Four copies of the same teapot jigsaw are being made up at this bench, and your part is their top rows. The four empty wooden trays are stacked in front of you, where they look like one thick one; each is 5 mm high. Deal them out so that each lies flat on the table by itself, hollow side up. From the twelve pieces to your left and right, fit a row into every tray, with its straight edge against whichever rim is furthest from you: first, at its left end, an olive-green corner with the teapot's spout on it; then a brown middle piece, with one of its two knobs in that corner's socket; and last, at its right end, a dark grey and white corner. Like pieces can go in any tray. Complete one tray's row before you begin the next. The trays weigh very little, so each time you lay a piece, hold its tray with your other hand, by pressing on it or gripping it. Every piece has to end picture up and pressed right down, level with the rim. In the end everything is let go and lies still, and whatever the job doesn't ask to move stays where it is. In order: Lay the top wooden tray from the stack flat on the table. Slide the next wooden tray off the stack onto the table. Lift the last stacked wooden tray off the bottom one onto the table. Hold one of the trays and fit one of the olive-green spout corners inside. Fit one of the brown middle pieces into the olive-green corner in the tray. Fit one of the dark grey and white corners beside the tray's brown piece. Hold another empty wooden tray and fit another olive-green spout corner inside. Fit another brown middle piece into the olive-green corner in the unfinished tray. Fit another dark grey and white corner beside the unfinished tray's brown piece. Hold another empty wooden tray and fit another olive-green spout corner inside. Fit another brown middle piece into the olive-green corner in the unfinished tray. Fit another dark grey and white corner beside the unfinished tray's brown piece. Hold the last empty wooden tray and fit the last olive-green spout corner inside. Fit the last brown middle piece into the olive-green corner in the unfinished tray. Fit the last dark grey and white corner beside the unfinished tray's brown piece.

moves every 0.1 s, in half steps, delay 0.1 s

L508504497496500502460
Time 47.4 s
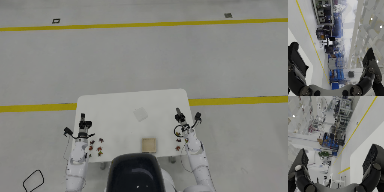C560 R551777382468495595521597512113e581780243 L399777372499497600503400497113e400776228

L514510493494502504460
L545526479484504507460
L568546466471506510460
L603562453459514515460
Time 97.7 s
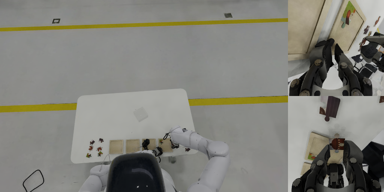C560 R549856344501600501540500408026e590742300 L529862335556572541559431543000e434773276

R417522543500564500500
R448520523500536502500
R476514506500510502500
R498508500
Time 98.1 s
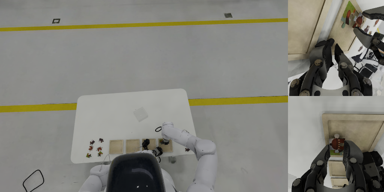C560 R536860351500600501505501400026e578749303 L529862335556572541559431543000e434773276

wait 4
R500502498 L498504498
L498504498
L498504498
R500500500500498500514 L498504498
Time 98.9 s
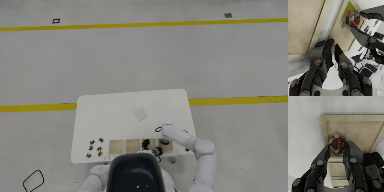C560 R536860351500600501504501400026e578750303 L529862335556572541559431543000e434773276

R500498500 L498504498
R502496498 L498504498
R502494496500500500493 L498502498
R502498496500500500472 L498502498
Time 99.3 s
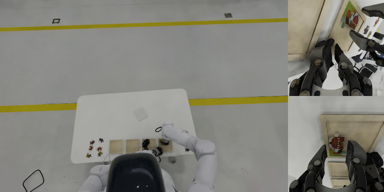C560 R536860350500600501505501400037e578749303 L529862335556572541559431543000e434773276

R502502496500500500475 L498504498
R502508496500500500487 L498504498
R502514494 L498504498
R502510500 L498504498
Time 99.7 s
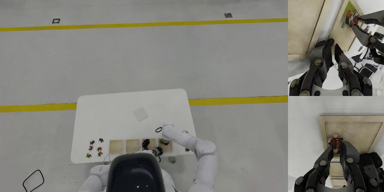C560 R536861350500600501504501400012e578750303 L529862335556572541559431543000e434773276

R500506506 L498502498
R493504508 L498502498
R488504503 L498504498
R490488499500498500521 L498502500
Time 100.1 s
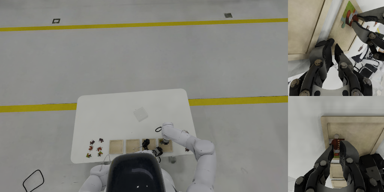C560 R536861351500600500504500400011e577750303 L529862335556572541559431543000e434773276

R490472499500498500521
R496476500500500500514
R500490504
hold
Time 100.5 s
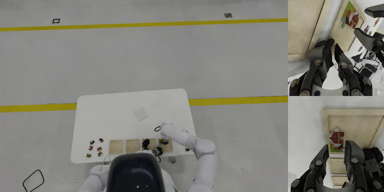C560 R534858351500600500505500400031e578748304 L529862335556572541559431543000e434773276

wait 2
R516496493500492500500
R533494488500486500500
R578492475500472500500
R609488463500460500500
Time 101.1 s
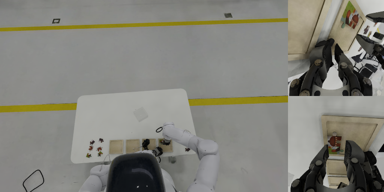C560 R539857349499600501514501401031e583747302 L529862335556572541559431543000e434773276

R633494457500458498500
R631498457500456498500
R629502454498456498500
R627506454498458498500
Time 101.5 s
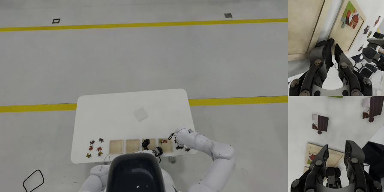C560 R563856341499600501546501411031e598739295 L529862335556572541559431543000e434773276

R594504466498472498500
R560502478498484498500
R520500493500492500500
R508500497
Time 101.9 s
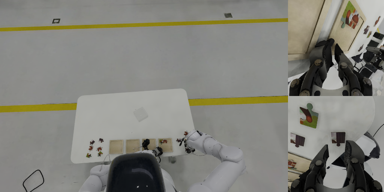C560 R579857335500600500562500421031e604734290 L529862335556572541559431543000e434773276

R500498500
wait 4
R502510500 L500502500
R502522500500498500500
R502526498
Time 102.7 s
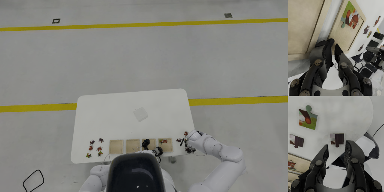C560 R579858335500600500562501422031e604735291 L529862335556572541559431543000e434773276

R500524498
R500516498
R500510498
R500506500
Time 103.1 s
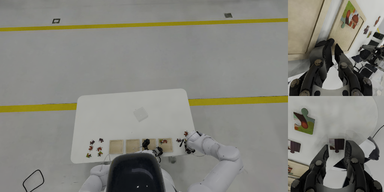C560 R579862335500600500563500422031e602737292 L529862335555572541559431543000e435773276

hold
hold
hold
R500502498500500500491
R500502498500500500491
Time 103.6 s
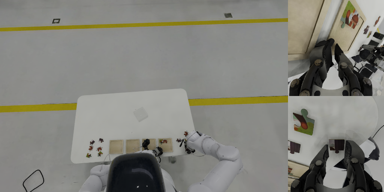C560 R579862335500600500562500422030e602737292 L529862335555572541559431543000e435773276

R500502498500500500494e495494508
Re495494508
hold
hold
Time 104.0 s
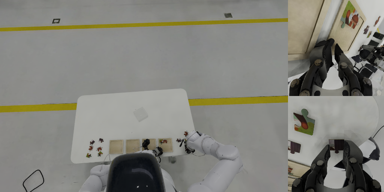C560 R579862335499600500562501422025e602736293 L529862335556572541559431543000e435773276

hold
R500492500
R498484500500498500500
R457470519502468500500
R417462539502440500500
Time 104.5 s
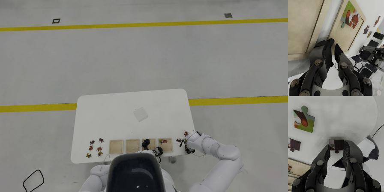C560 R578860335500600500566500425025e601735294 L529862335556572541559431543000e435773276

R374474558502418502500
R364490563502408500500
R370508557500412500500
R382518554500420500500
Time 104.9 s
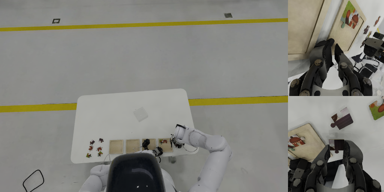C560 R555857345499600500597501474025e588733305 L529862335556572541559431543000e435773276

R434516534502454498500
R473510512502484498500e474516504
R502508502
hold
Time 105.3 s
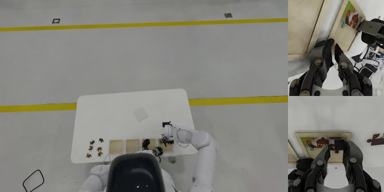C560 R542860350500600500600500503025e574735311 L529862335556572541559431543000e435773276

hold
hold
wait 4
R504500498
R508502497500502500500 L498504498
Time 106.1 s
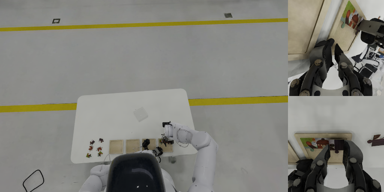C560 R543860351499600500600501503025e574736311 L529862335556572541559431543000e435773276

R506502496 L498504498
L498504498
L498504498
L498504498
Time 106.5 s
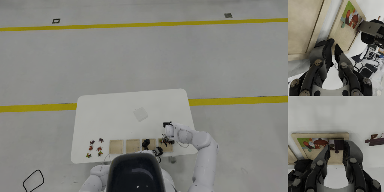C560 R544860350499600500600501502025e575736311 L530862335555572541559431543000e435773276

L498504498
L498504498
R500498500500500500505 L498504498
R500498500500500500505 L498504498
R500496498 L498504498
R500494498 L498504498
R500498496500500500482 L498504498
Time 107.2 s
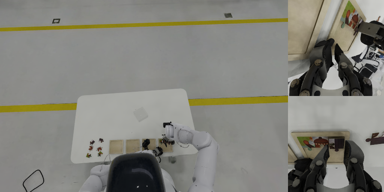C560 R543860350499600500600501502029e575736311 L530862335556572541559431543000e435773276

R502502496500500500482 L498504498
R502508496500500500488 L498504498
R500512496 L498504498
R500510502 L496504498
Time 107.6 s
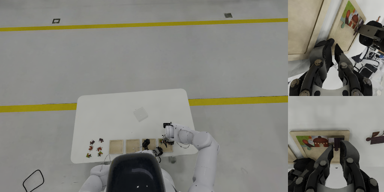C560 R544861349499600500600501502012e575736311 L530862335556572541559431543000e435773276

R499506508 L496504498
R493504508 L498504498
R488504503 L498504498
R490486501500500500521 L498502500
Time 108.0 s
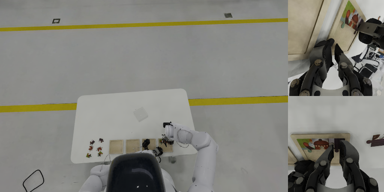C560 R543861350500600500600500502011e574737311 L530862335556572541559431543000e435773276

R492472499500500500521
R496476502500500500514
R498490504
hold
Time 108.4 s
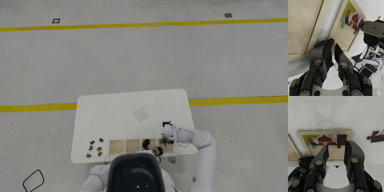C560 R542858350500600500600500502031e575734311 L530862335556572541559431543000e435773276

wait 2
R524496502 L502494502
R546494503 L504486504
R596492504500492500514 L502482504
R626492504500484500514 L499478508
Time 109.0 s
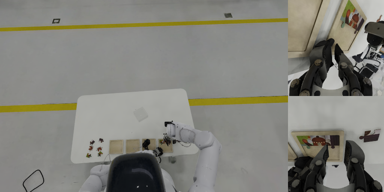C560 R548857351499600500600501504034e578733310 L530861334555574539560432543000e433773276

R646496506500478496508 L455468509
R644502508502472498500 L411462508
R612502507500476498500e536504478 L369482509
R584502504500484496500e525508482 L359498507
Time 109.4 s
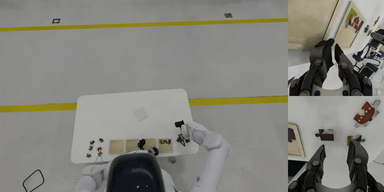C560 R573857352498600500597502522044e587730307 L518857333555574539560432543000e421773275

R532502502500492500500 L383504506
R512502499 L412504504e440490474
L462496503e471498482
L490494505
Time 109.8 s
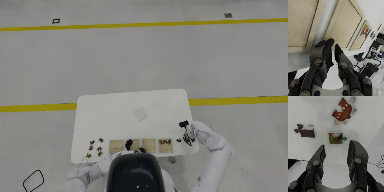C560 R580857352499600500596501527044e590731305 L496860333554574540560433543000e404770272

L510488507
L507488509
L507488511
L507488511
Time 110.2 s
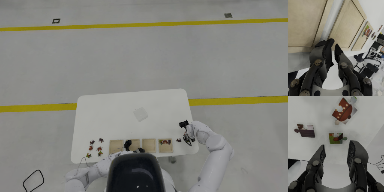C560 R580857352499600500596501528044e590731305 L495860332554574540560433544000e403770271

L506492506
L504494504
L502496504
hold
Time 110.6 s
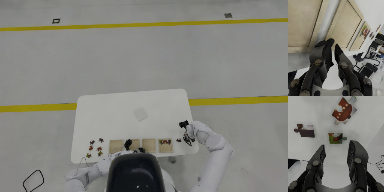C560 R581857352499600500596501528044e590731305 L496859333555573540559432543000e404770271

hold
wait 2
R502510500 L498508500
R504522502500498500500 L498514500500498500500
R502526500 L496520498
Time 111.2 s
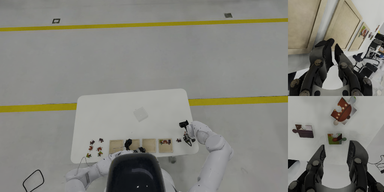C560 R581858352499600500596501528044e589732305 L496859334555573541559431543000e404770271

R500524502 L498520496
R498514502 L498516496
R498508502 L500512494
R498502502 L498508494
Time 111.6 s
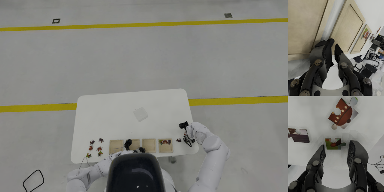C560 R582862352500600499596501529044e587736305 L496861334555573541558431543000e405771271

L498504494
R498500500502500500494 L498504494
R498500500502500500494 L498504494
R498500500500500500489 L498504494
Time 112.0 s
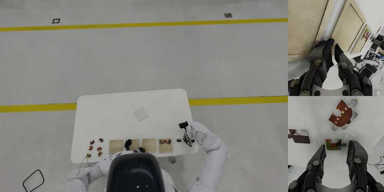C560 R581862352499600500596501529042e587736305 L496861334555573541558431543000e406771271

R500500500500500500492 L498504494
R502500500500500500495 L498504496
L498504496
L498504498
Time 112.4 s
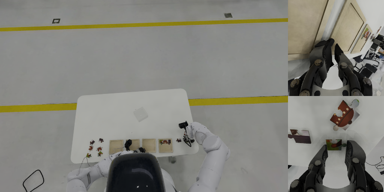C560 R581862352499600500596501529035e587735305 L496861334555573541558431543000e406771271

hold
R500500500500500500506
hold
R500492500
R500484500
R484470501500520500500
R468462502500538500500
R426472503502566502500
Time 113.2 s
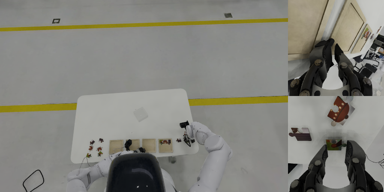C560 R580859351501600500598499519035e589733305 L496862334555573541558431543000e406771271

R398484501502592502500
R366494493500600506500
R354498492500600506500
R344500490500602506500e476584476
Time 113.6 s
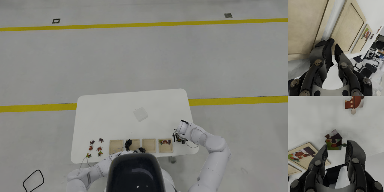C560 R562856352502600501587498451035e588736304 L496862334555573541558431543000e406771271

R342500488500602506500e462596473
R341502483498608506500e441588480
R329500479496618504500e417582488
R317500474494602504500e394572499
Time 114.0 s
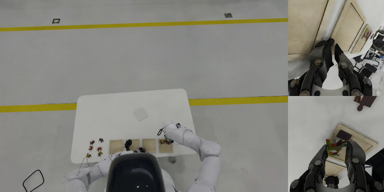C560 R538856353500600505544504410035e581749301 L496862334555573541558431543000e406771271

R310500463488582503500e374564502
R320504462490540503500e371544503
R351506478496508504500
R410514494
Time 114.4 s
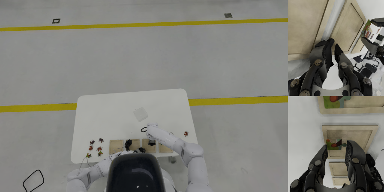C560 R507857349501600501502501400035e561759301 L496862334555573541558431543000e406771271

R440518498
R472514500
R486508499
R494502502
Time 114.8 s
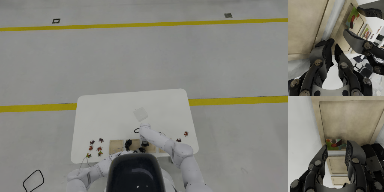C560 R497860348501600500501500400035e549760301 L496862334555573541558431543000e406771271

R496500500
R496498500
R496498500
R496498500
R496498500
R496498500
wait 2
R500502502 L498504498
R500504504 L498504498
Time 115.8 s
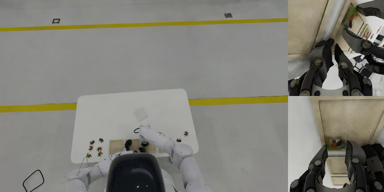C560 R496860348500600500501500400035e548760301 L496862334555573541558431543000e406771271

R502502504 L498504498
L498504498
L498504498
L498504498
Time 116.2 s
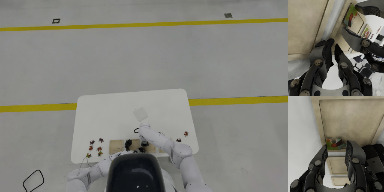C560 R496861349500600500501500400035e548760301 L496862334555572541558431543000e406771271

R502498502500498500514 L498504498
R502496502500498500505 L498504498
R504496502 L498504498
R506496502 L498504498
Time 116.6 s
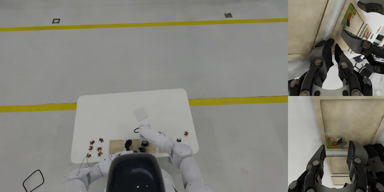C560 R496860349500600500502500400042e548760301 L496862334555572541558431543000e406771271

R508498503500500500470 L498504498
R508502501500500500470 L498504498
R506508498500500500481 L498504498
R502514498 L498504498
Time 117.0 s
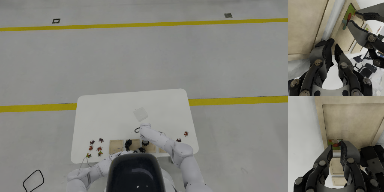C560 R498860349500600501502501400013e549760302 L496862334555572541558431543000e406771271

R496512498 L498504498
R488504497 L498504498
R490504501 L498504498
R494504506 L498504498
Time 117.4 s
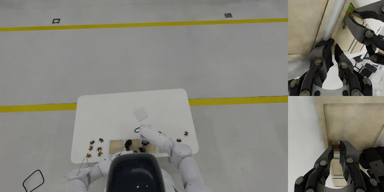C560 R497861350501600501502501400011e547760301 L496862334555572541558431543000e406771271

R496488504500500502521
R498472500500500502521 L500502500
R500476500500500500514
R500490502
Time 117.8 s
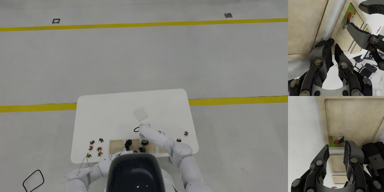C560 R496858350500600500502500400030e548760302 L496862334555572541558431543000e406771271

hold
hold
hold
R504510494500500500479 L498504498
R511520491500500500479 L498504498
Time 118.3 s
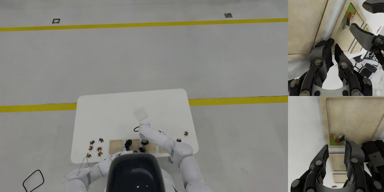C560 R496858350500600501502501400028e548759302 L496862334555572541558431543000e406771271

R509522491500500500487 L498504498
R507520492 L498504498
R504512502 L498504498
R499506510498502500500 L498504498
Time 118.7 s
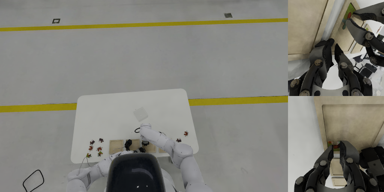C560 R498861349500600501502501400012e549760301 L496862334555572541558431543000e406771271

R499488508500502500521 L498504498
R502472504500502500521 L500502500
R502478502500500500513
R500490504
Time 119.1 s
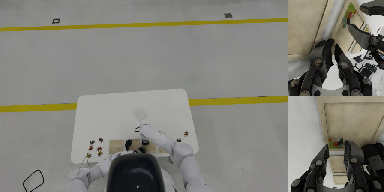C560 R497858350500600500501500400030e549760302 L496862334555572541558431543000e406771271

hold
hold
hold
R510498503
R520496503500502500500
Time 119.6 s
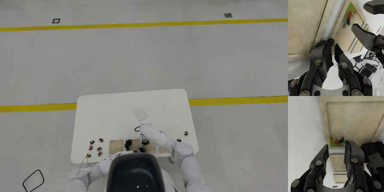C560 R498858350500600500501500400031e551759302 L496862334555572541558431543000e406771271

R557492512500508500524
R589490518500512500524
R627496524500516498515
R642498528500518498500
